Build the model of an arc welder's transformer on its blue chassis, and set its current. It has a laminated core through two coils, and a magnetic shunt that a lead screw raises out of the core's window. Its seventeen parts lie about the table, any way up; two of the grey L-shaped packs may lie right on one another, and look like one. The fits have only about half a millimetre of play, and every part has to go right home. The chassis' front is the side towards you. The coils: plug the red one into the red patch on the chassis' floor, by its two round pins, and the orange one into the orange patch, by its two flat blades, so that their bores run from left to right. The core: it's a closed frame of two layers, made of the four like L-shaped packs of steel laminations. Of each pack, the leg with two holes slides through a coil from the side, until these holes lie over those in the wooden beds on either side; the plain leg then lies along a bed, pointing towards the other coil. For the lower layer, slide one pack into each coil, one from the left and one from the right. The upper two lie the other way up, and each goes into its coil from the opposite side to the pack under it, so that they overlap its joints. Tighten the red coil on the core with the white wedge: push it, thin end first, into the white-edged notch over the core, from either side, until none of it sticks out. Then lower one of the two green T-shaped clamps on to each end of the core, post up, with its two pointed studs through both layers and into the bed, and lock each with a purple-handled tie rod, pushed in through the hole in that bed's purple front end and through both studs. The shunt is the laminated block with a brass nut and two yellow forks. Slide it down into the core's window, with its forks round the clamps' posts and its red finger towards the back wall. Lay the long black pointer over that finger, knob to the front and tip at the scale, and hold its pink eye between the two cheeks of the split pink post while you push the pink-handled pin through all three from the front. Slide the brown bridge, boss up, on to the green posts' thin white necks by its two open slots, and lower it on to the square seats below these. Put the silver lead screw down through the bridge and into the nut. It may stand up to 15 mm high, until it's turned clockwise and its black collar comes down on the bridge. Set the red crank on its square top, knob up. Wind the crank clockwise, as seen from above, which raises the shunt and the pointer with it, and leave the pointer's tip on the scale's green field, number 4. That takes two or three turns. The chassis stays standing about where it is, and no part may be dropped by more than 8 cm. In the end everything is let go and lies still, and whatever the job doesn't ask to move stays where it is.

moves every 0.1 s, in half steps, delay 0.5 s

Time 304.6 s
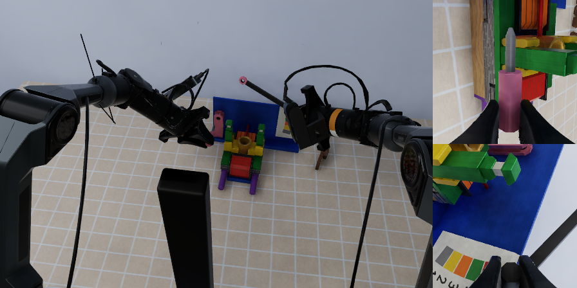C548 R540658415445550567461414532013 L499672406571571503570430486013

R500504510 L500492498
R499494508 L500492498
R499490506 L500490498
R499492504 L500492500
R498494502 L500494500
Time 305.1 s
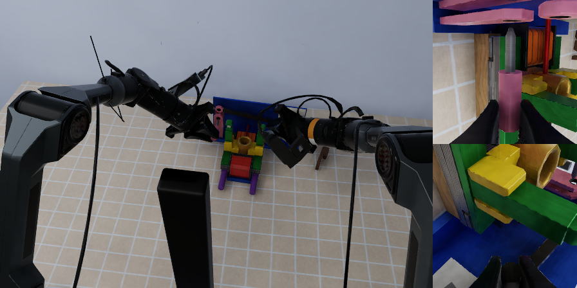C548 R533671419443553563440421512013 L502674413571570506570430487013

R498494502
R498496502
R498496500
hold
hold
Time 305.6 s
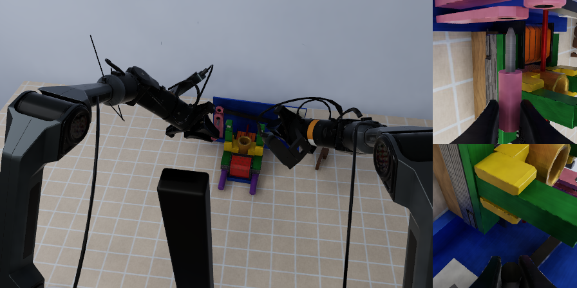C548 R533671420444552564440421511013 L502673413572570505570430486013

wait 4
R502504502
R502510502
R500514502500498502490
R500518502
R500522502
R500522502
R500518500
R502516498
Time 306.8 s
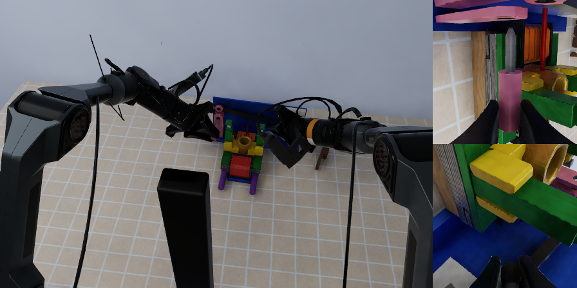C548 R533671420444552565440421511013 L502673413572570505570430486013

R502516498
R502516498
R502516498
R502516498
R502514498
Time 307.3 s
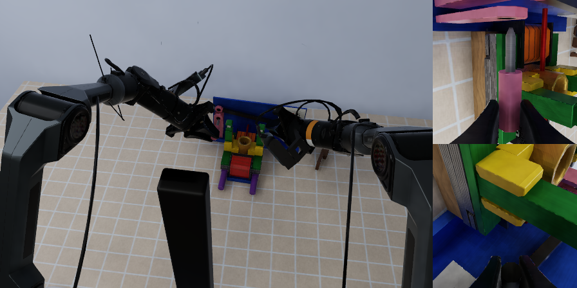C548 R533672421443551565440420510013 L502673413572570505570430486013

R502512498
R502510498
R502510498
R502510498
R502508498
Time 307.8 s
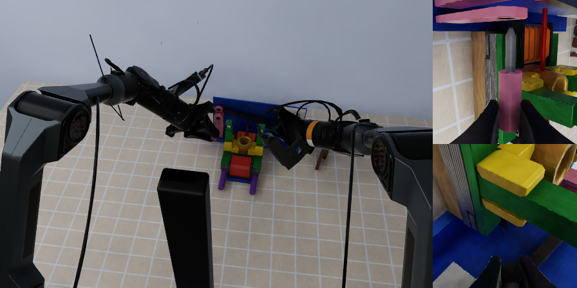C548 R533673421443550565441420510013 L502673413572570505570430486013

R502508498
R502506498
R502506498
R502506498
R502506498
R502506498
R502506498
R502504498
R500504498
R500504498
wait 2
R500506500
R502510502
R502512500
R502514500
R502518500
R502520500
R502518500
R504516499
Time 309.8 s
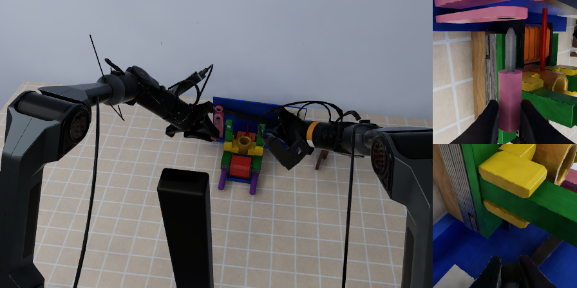C548 R533673421442550564442419510013 L502673413572570505570430486013

R504514499
R504514499
R504514499
R504512499
R504512499
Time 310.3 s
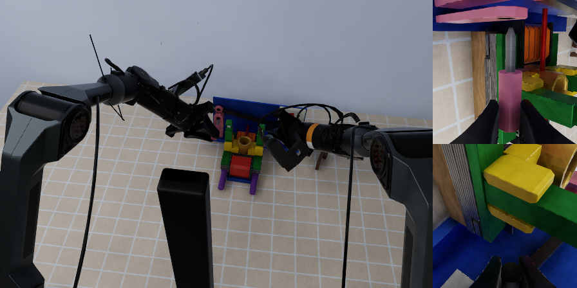C548 R533674421441549564443418510013 L502673413572570505570430486013

R504512499
R502512500
R502510500500500498490
R502514500
R504518499
R504522499
R506524499499500494490
R506522497499500494490
R506520499497500492490
R506520497497500492490
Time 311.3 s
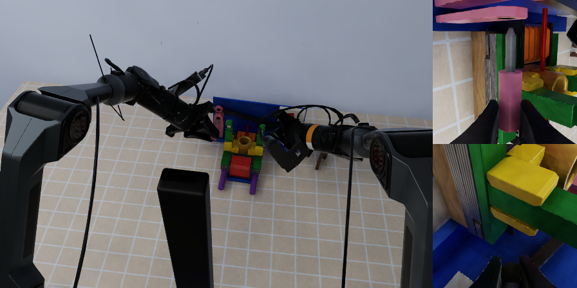C548 R533675421441548565444418509013 L502673413572570505570430486013

R506518499497500494490
R508518499497500492490
R508518499497500492490
R508516499497500494490
R508516499497500494490
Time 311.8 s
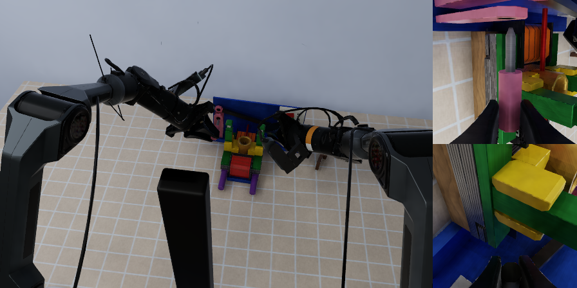C548 R532676421440547565444417509013 L502673413572570505570430486013

R506510497
R505504495499500496490
R507506491
R508508489497500492490
R508506489497500492490
R509506491499500494490
R507506493499500494490
R507506495499500494490
R507506495499500494490
R506500497
R494478503
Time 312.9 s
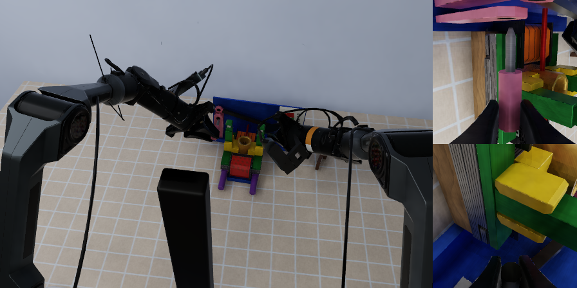C548 R532676421440548564444417509013 L502673413572570505570430486013

R494478503
R496480503
R494482503
R494482503
R494484503
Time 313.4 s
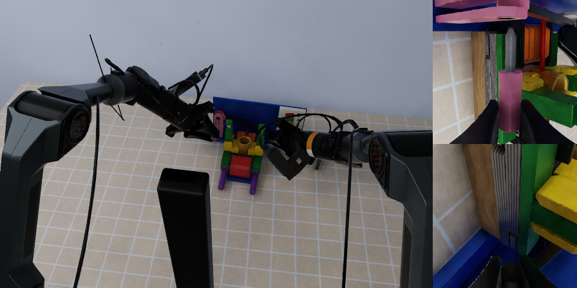C548 R534681419443553563441421513013 L502673413572570505570430486013

R494486503
R494486503
R494488501
R494490501
R494492501
R496496501
R496496501
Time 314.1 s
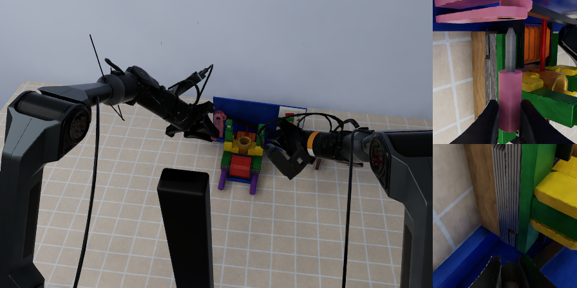C548 R535680419443553564440421512013 L502673413572570505570430486013

R496496501
R496496501
hold
hold
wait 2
R498504502
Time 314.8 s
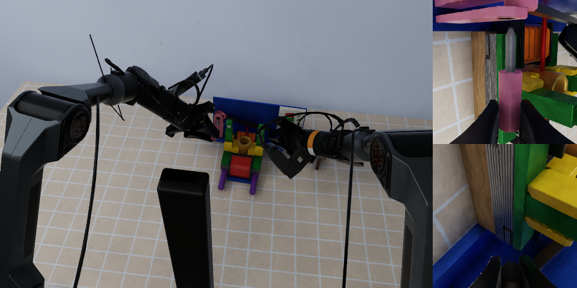C548 R535679419443552564440421511013 L502673413572570505570430486013

R497508505
R497510507500498500490
R495516507
R497522507498498498490
R499528506
R501526504
R504524501
R504522501
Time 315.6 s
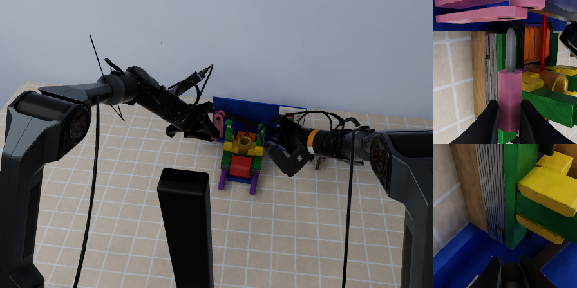C548 R534678420442550564441419510013 L502673413572570505570430486013

R504522501
R506522501
R506520501
R506518501
R506514501
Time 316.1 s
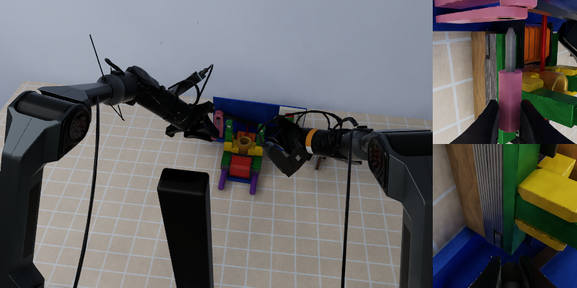C548 R533679421440549563442419508013 L502673413572570505570430486013

R504510501
R504508501
R504508501
R504508501
R504506501500500498490
R502504502500498500490
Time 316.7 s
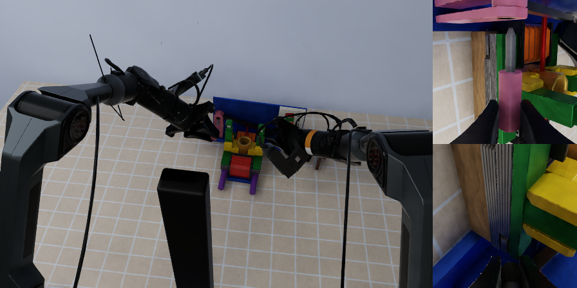C548 R533680421440550563441419508013 L502673413572570505570430486013

R504506501500498498490
R504508501498496498490
R502508502
R502508502
R502508500
R502508500
R502508500
R502508500
R502506500
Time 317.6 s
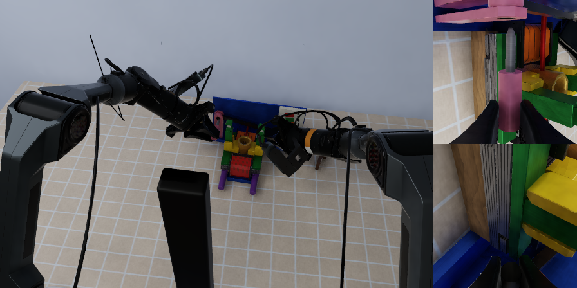C548 R532680421440551562441420508013 L502673413572570505570430486013

R502508500
R502506500500500500490
R502504498500502500490
R504508497
R503510495500504500490
R505510495
R505510495
R505508495
R505508495
R505508495
R505508495
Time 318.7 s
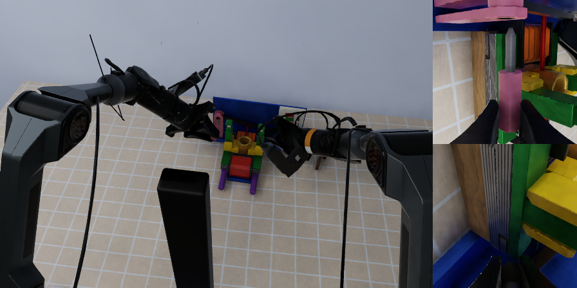C548 R532680421440550562441420508013 L502673413572570505570430486013

R503508495
R503508495
R504506497
R504504497498500500490
R505508495
R507510495
R505510493
R505510495
R505512495
R505512495
R505510495
R505510495
R505510495
R505510495
R505508495
R504506499
R504506501498498500490
R506508501
R510510500498496498490
R508508501
R509508503
R508508501
R508508501
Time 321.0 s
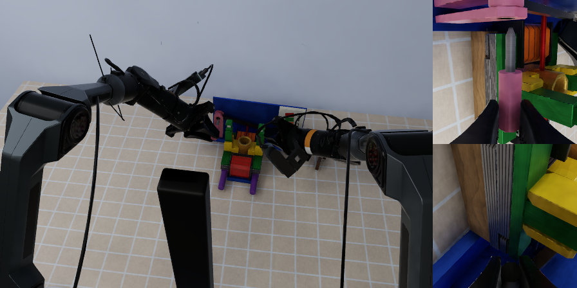C548 R532680421440550563441419507013 L502673413572570505570430486013

R508508501
R508508501
R508508501
R508508501
R507506503
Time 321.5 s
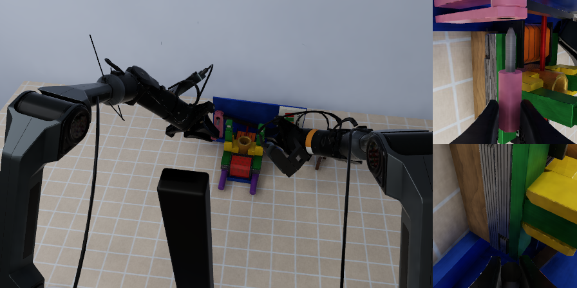C548 R532680421438549561443418508013 L502673413572570505570430486013

R505506503500500498490
R507508505501498496490
R509510505
R509508505
R509508505
R507508505
R507508505
R507508505
R509508505
R507508505
R507508505
R507506503501500496490
R504506501500502498490
R506508501
R506512501501502494490
R506512501501502494490
R506512501
R506512501
R506512501
R506512501
R506512501
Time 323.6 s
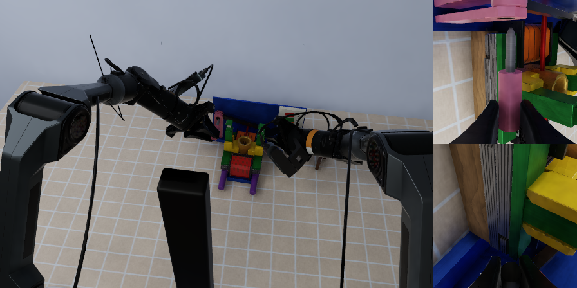C548 R532680421438549562443418508013 L502673413572570505570430486013

R506512501
R506512501
R506510499499502496490
R504508499
R506512497499504496490
R508516497499506494490
R506516497497506494490
R506514497497504494490
R508514497495504495490
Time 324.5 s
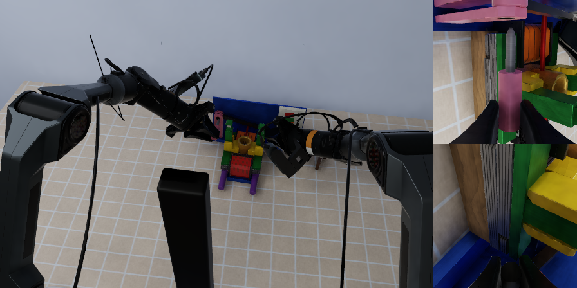C548 R532680421438548562443418507013 L502673413572570505570430486013

R506514497495504495490
R506514497495504495490
R506514497495504495490
R506514497495504495490
R506514499497504494490
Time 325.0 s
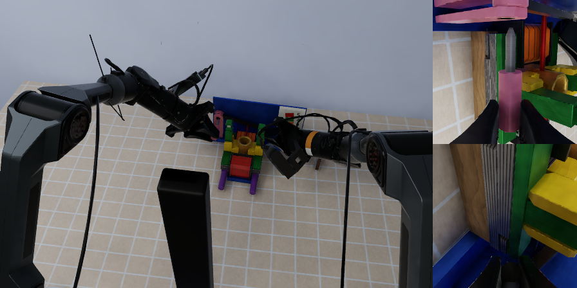C548 R532680421439547563443418507013 L502673413572570505570430486013

R506508499497504494490
R506502499495504495490
R506498499495504495490
R506494499495504495490
R506488499497502494490
R506484501
R504478501
R502474502
R503474504
R501474504
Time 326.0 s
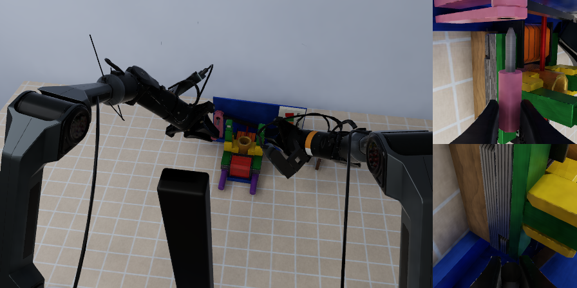C548 R533680421440549563443418508013 L502673413572570505570430486013

R499474506
R499474506
R497474507
R497474507
R497476507
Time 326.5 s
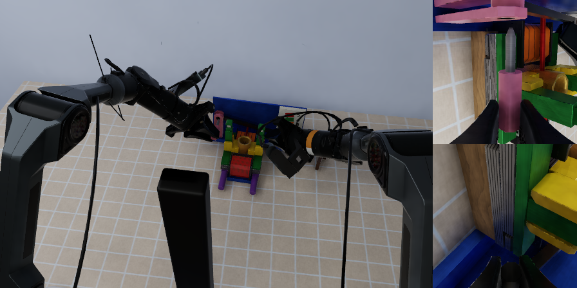C548 R534680420441552562441420511013 L502673413572570505570430486013

R497478507
R495482505
R495484505
R497484505
R497486505
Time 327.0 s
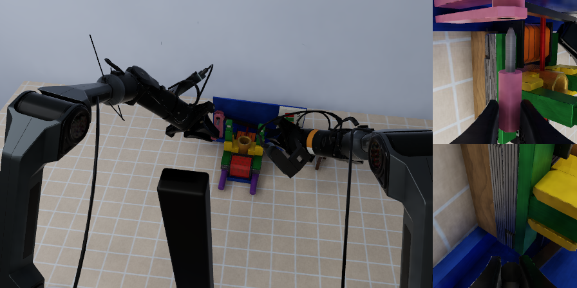C548 R534680420442553562440421511013 L502673413572570505570430486013

R497488505
R497490505
R496492503
R496494503
R498494502
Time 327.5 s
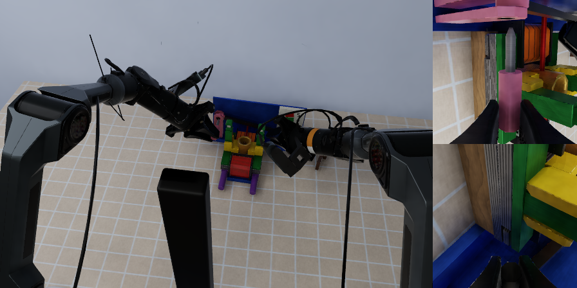C548 R534679420442553562439421510013 L502673413572570505570430486013

R498496502
hold
hold
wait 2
R500500502
R498500502499502496490
